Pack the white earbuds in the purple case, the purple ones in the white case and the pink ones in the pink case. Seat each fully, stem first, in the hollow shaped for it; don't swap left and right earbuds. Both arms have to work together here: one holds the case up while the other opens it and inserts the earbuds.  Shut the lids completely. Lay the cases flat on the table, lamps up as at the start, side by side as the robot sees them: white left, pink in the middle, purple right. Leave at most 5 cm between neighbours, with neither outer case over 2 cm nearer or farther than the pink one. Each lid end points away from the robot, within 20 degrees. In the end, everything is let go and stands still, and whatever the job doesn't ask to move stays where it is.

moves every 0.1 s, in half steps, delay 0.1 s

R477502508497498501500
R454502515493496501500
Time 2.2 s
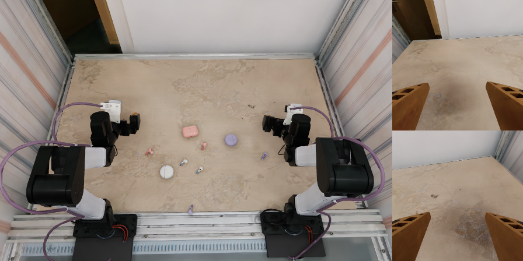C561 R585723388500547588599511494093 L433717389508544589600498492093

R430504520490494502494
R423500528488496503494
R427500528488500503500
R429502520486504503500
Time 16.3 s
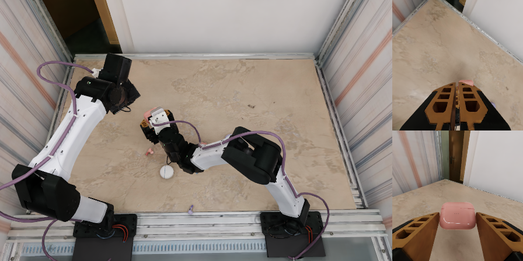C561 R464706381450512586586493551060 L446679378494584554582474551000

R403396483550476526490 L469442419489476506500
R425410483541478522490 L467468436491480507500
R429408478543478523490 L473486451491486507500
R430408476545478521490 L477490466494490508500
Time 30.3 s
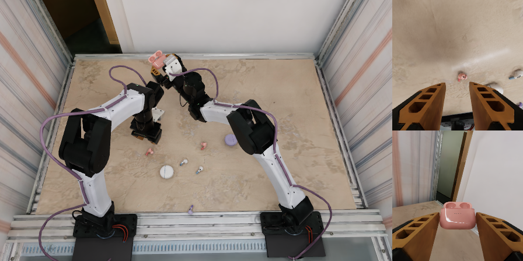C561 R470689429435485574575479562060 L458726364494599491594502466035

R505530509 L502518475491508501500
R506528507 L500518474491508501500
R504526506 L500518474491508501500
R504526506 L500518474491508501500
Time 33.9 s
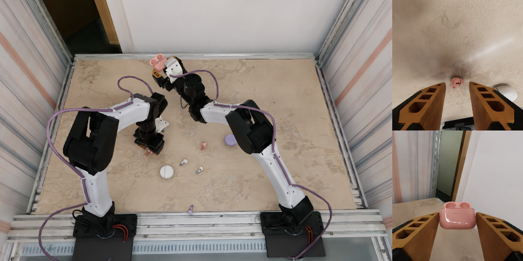C561 R470693430435488575576479562060 L459736358493599486588499453035

L502514510
L502508512
L500504511
L501502509
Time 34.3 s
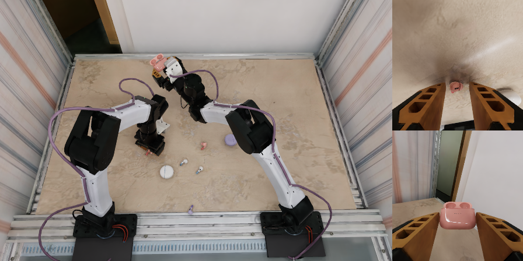C561 R470693430435488575576479562060 L459737358493599487588499453035

L499502508
L499502506
L499500506
L499500506
L499500506
L499500506
L499500506
L499500506
L498500506
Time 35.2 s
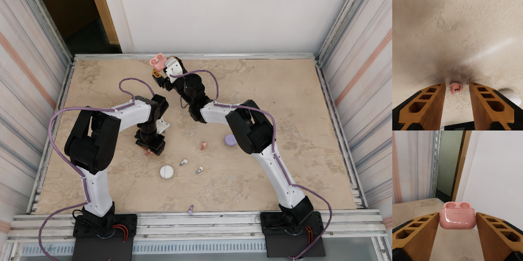C561 R470693430435487575576479562060 L460737358494599487588499453036

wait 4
L495502502
L492504503
L494504504
L494502504
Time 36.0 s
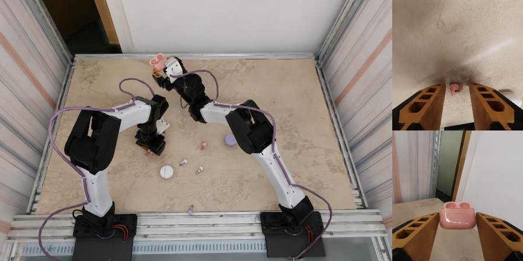C561 R470693430435487575576479562060 L460738359494599488588500453036

L496500505499502502482
L497500503499502502482
L497500503499500502490
L497500503
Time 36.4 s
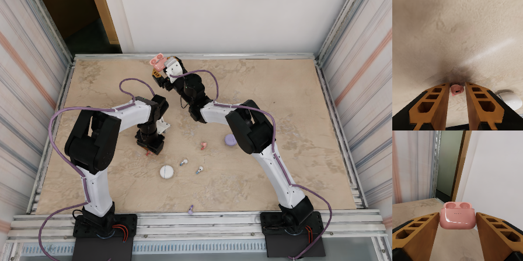C561 R470693430435487575576479562060 L460738359494599488588499452022

L495500502
L497500503
L497500503499500502506
L497500503
L497478503
L497456503
L492430514505494504500
L492408525509490504500
L484398543520478504500
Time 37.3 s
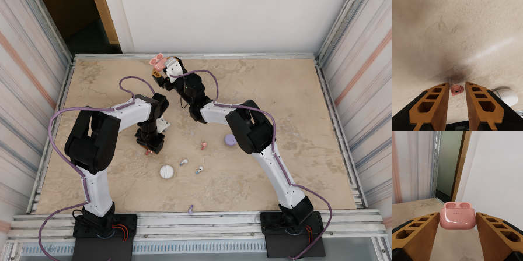C561 R470693430435487575576479562060 L460735359493599487588500452022

L476394555526468505500
L467396562530460506500
L459400565532454507500
L456400562534452508500
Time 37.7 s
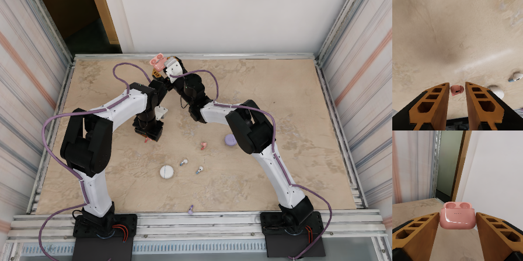C561 R470693430435487575576479562060 L459723369493600499593506465022

L454396561536450507500
L453392558537450505500
L451388558538450503500
L447386553539450501500
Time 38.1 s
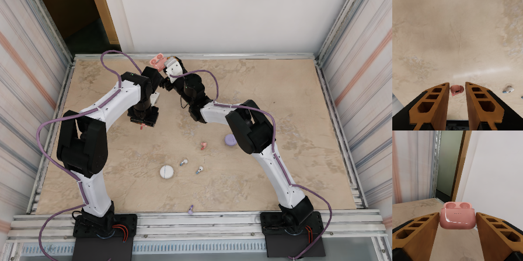C561 R470693430435487575576479562060 L455713378489599511598512486022

L446384549540450502500
L444382544540450502500
L443380541541450500500
R489502480497500503490 L440378538542450498500
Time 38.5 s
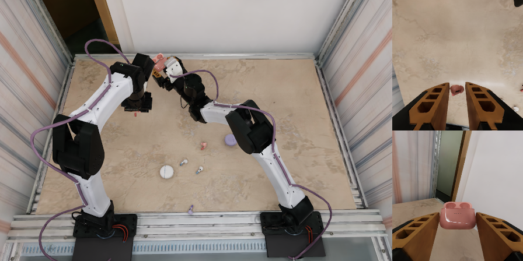C561 R470693430435487575576479562060 L450703385486597522599513505022

R476504459493500506490 L438376534542450498500
R466506438490498509490 L441380527540452498500
R457508417487498510490 L445386522539456499500
R455492411488500512490 L448396515536460498500
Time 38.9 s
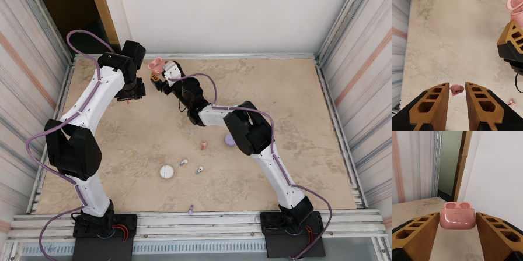C561 R467697426434490575575482564060 L444691391481593533596510526022

R466468412491502516490 L450402509533464499500
R477444416494504519490 L451404507533466499500
R484430419495506522490 L452404506533468499500
R485420418499506523490 L457412503531472498500
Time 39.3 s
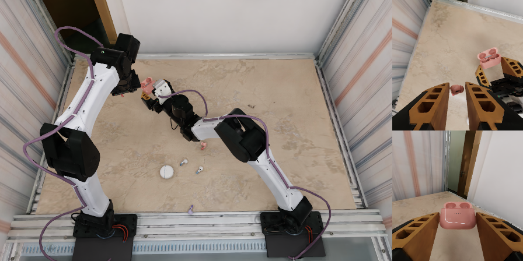C561 R459705410432496573573489567060 L440683393476589538591507540022

R484422415498506525490 L460418502529476497500
R485428413499506523490 L464424502527478498500
R478420423507506529490 L469430502522482499500
R472406434514506532490 L473436502520484498500
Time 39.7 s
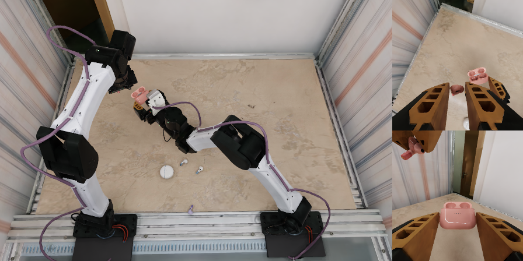C561 R453703396432493573573496568060 L437680393475587541589504546022

R477404451517506531490 L475442498518488499500
R479408463522506531490 L475450498517488501500
R481418474522508529490 L477450497517490501500
R484438480520508524490 L477450499517490501500
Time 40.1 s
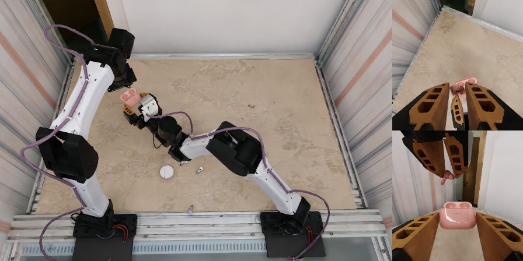C561 R447690389435476572574501568060 L437679393474587542588503547022

R487468479516508513490 L477450499517490501500
R489482480514506508490 L477450499517490501500
R493488486509506504490 L477450497517490501500
R497490492507506503490 L480454496517490501500
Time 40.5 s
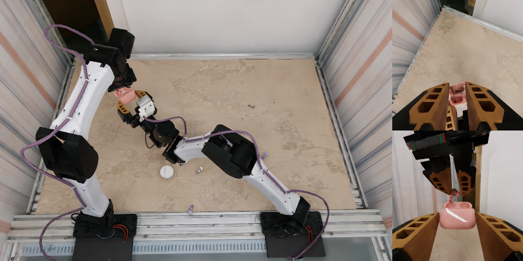C561 R445686387437467570574503567060 L437679393474587542588503547022

R500492496504504500490 L483460493517490501500
R498496495 L484466491517490501500
R498502495 L487470490515490500500
R497502497 L489468495517492501500
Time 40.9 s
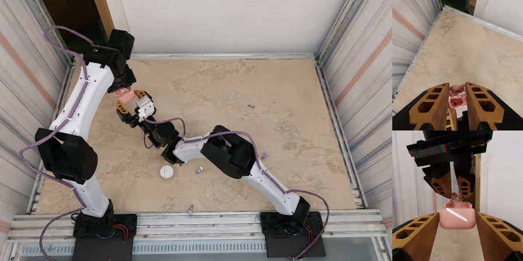C561 R445685386438464570574503567060 L437679392474587541588503548022

L491470496517492501500
R500502500502504496490 L492472494517492501500
L492468494517492501500
L493466497515492500500
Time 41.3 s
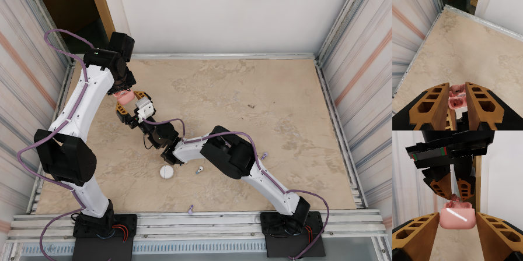C561 R445686386438464570574503567060 L436680392473587542587503549022

R501496498 L493466497513494499500
R501496498 L493466497513494499500
L493466497513494499500
L493466497513494499500
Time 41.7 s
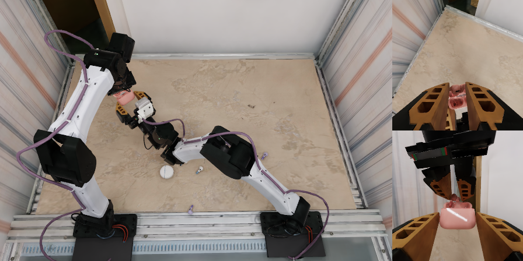C561 R445686386438464570574502567060 L436680392473586542587503550022

L493466497513494499500
R502496501 L493466497513494499500
R502498501 L494466498513494499500
R503498503 L494468498513496499500
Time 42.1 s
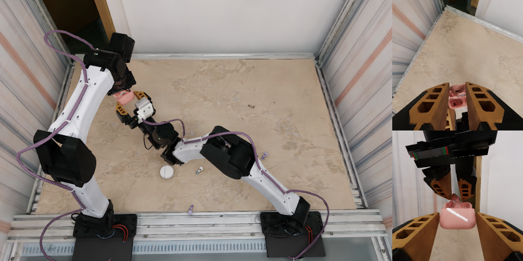C561 R445686386438464570575501567060 L436680392473586543586502550022

R502498501 L494474499511496500500
L495482502508496501500
R498496499 L497488503506498501500
R498496499 L497488503506498501500
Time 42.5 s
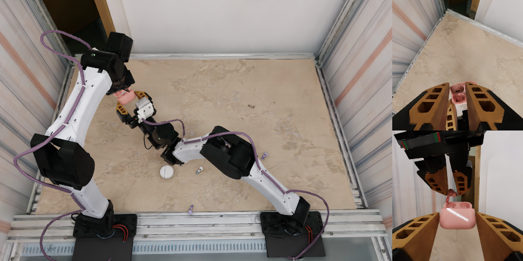C561 R445686386439465571576501565060 L436678391473585545586501551022

R498496499 L498488504506498501500
R499496497 L498486506506498501500
R497496497 L498486506506498501500
R497496497 L498486506506498501500
R498496499 L498486506506498501500
R498496499 L498486506506498501500
R498496499 L498486504506498501500
R497496497 L498488504506498501500
R497496497 L500488504
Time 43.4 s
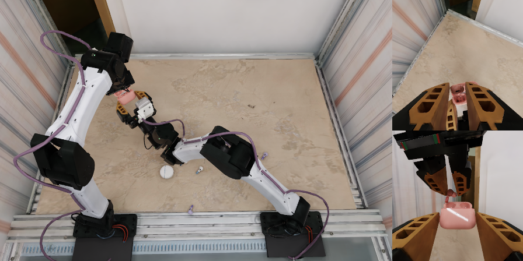C561 R445686386439465571576501565060 L435678391472585545586501552022

R498496499 L500488504
R498496499 L500488504
R498496499 L502488505
R497496497 L506496502
R497496497 L509502499503502497500
R498496499 L512508498
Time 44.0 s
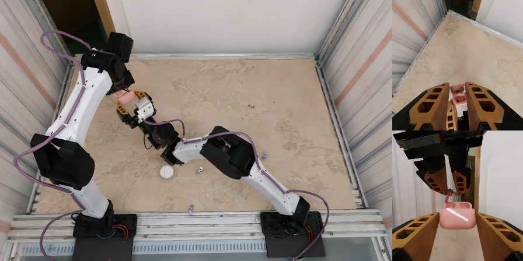C561 R445686386439465571576501565060 L435678391471585545585501552022

R498496499 L512514497
R498498499 L512510498
R497496497 L511508500
R497496497 L509504499504500495500
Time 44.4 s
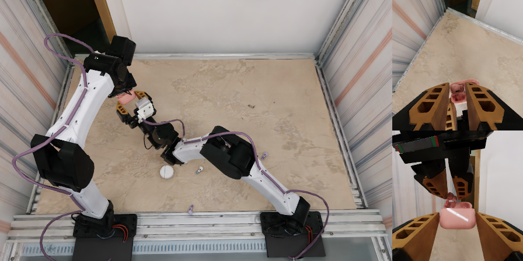C561 R445686386439465571576501565060 L437680390472585545586501551022

R498496499 L507504499
R498496499 L508504497
R498496499 L510504498
R497496497 L510504498
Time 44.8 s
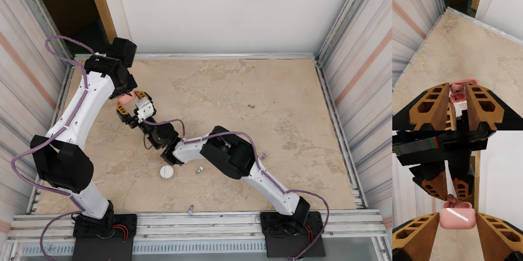C561 R445686386439465571576501565060 L437681389472585545586501552022

R497496497 L510504498
R498496499 L507504499
L507504499
R498496499 L507504499
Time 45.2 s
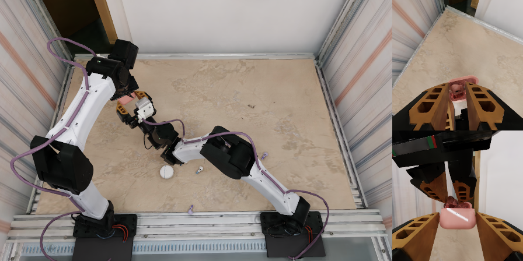C561 R445686386439465571576501565060 L438682388473585545586500552022

R497498497 L504502500
R497496497 L504500500
R498498499
hold
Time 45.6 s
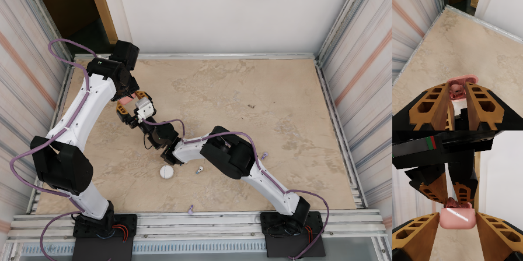C561 R445686386439465571576501565060 L439682388473585545586500552022

hold
R498496499
hold
hold
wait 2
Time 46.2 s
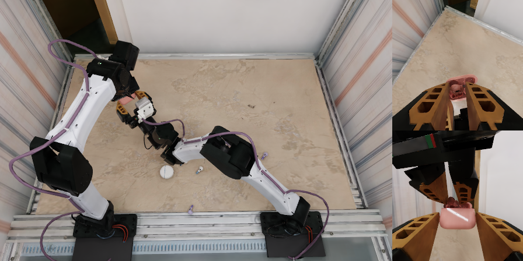C561 R445686386439464571576501565060 L439682388473585546586499552022

hold
hold
L498500499
L499502497
L499502497499502502500
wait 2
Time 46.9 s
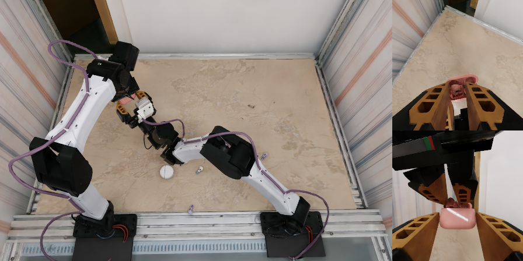C561 R445685387439464571576501565060 L439682388473585546586499552022

L498500499
hold
L496500498
L496500498500504500500
L496500498
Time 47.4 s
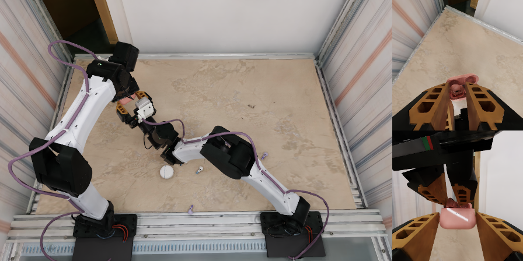C561 R445686387439464571576501565060 L439682388473585546586499551022

L496500498
L498502499
L501504498
L501506498
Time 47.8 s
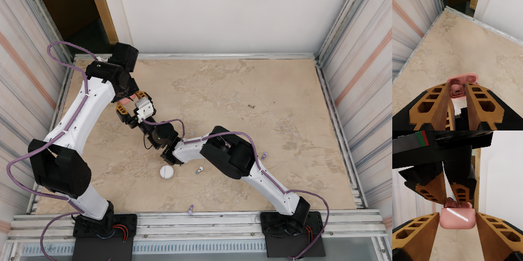C561 R445686387439465571576501565060 L439682387474584547586498551022

L501504498
L502504496
L502504496
L502506494
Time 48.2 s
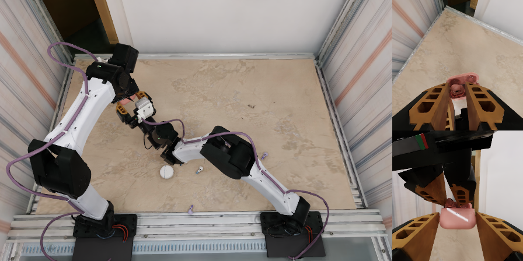C561 R445686387439465571576501565060 L439682387474584547586498551022

L504506495
L505506493
L505506493
L505506493
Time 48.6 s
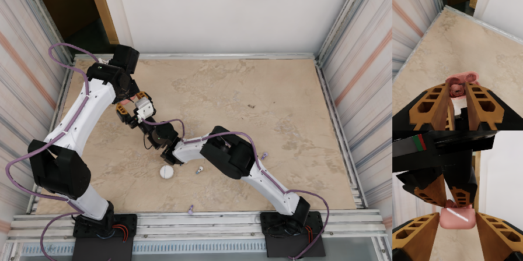C561 R445686387439465571576501565060 L439683387474584547586498551022

L505506493
L505506493
L502506494
L502508494
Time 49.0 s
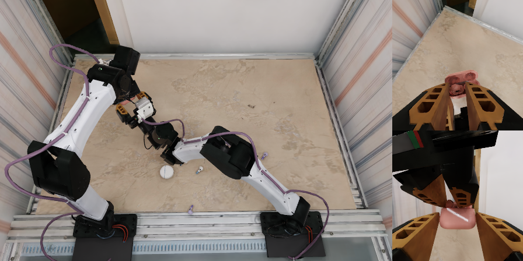C561 R445686387439465571576501565060 L440683387474584548587498550022

L502508494
L502508496
L502508494
L502508494
L502508494
L502508496
L502508496
L502506496
L502506494
L502506496
L502508496
L502506494
L502506494
L502508496
L502508494
L502506496
L502508496
L502508496
L502506496
L502506496
L502508496
L502508496
L502508496496500500514
L502506496
L502508494
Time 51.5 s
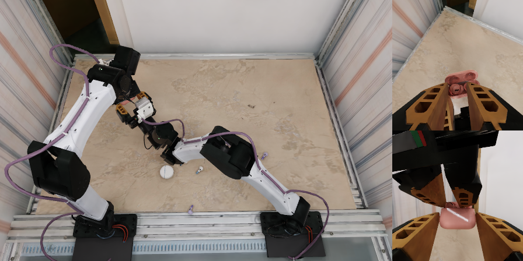C561 R445686387439465571576501565060 L440683387474584548586498550031

L502508494496500500491
L502508494496502500491
L502508494496500500494
L500508496
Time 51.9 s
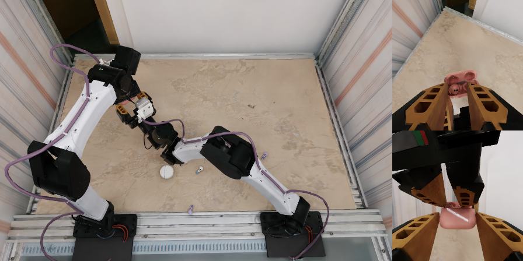C561 R445686387439465571576501565060 L440683387474583548586498550027

L500508496
L500508496
L498508495
L500508496
L500508496
L498508495
L498508495
L500508496
L500508496
L501500492
L502492490
L500482489
L500472489
L499460493
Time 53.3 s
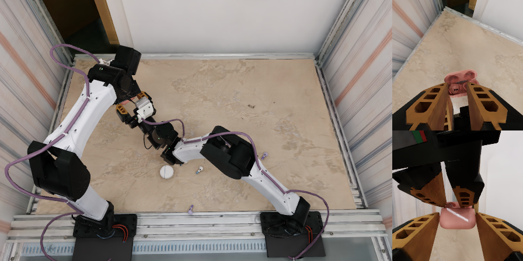C561 R445685387439465571576501565060 L440681386474584548586498550026

R498506499 L494452498
R498512499 L494452499
R498514499 L491460501492502503500
R507524509492500492490 L494488499488502503500
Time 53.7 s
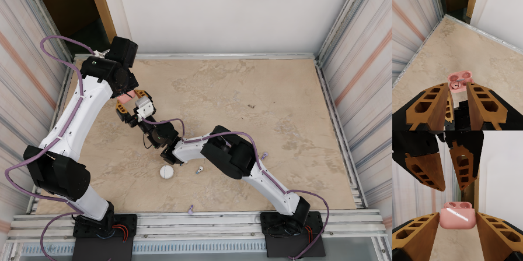C561 R445684386440464571576502565060 L440670386475582552586495550026

R514534517488500486490 L494508499485502504500
R531554529477500477490 L494520499485502504500
R544580540468498469490 L495518502488502503500
R535584539470498470490 L496514505490502502500
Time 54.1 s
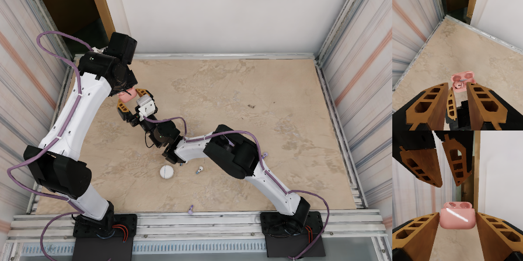C561 R449683388439469572576502565060 L440670385474583550586496550026

R541590546471498472490 L511522509486510503504
R543594547470496474490 L527530514481518505500
R549598547470496474490 L539536517478524506500
R557580559475496478490 L552540516476528505500
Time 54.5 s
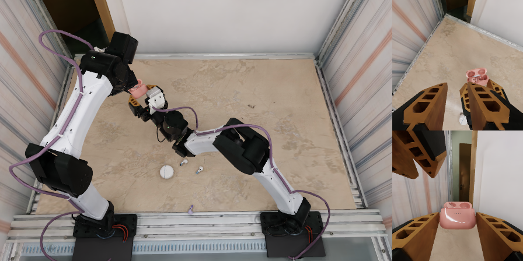C561 R457688396437480575577501564060 L442672387474584548588500547029

R560566563481496483490 L558542512474532504500
R557556561484494487490 L561542511474532504500
R558554557485494489490 L560544508472534503500
R558554553487494490490 L560546506472534503500
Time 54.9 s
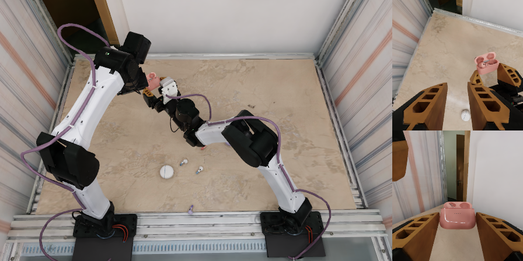C561 R468690407438484577578501563060 L450676388479587544594506535029

R559552551487494490490 L559548504472534503500
R562548548486494492490 L558548501472534503500
R566548548488492493490 L559550499472536503500
R567548546488492493490 L560550497472534503500
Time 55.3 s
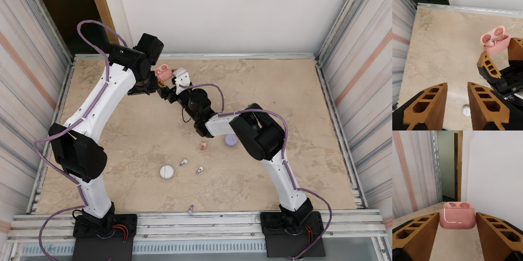C561 R477691416438485577578501563060 L458681389482590540597509522029

R569546542488494493490 L561550495472536505500
R570546539487494494490 L562552492472536505500
R568544534487494494490 L559552490470534504500
R571542532486492496490 L558554486470534504505
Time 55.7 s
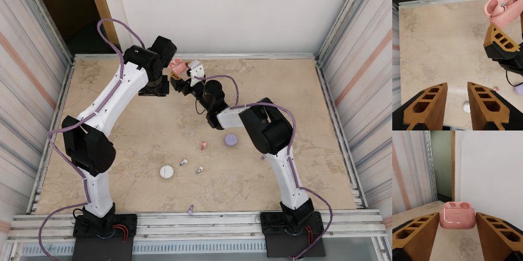C561 R490692425438486577578500563060 L468687389487593534599513503029

R575538532488494497490 L556554485470534504505
R576538530488494497490 L556556481470534504500
R578538527488494497490 L557556479470534504500
R577538522488494497490 L558558477470534504500
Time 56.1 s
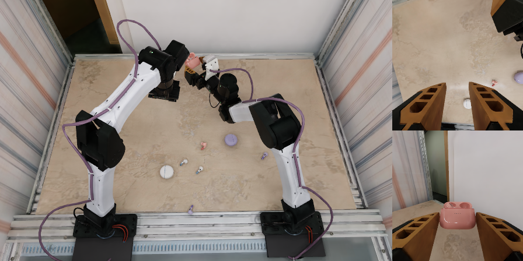C561 R502692432438487577578500563060 L475691388489595529598515489034

R576536520488494497490 L557558474470534504500
R578536516488494497490 L561564469468538504500
R581534515487494499490 L563568464465540505500
R560536508487494499490 L550560469470534504500
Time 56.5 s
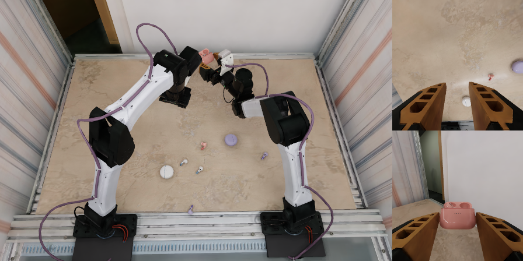C561 R517692437437488577578500563060 L486698385491597521594515470034

R545536502487494499490 L552562464468536504500
R532536496489492500490 L553564457467538506500
R522536494489494500490 L544556462470532504500
R512536492489494500490 L549564456467534506500
